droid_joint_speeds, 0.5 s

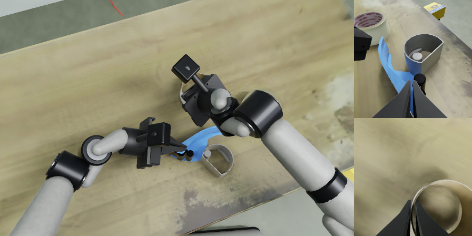R joints -18 0 -37 -90 9 61 -7, 528 102 57, 44 44 -78, 70 -71 0, 6. L joints -21 53 -41 -84 27 -26 -68, 403 123 64, -7 -91 -40, -99 10 -4, 3. Camera 252 166 726, 32 -5 -95, -7 -100 4

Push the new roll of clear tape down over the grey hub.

[0.00, 0.00, 0.00, 0.02, -0.01, -0.01, -0.01, 0.80, 0.00, 0.00, 0.00, 0.00, -0.01, -0.01, 0.01, 0.97]
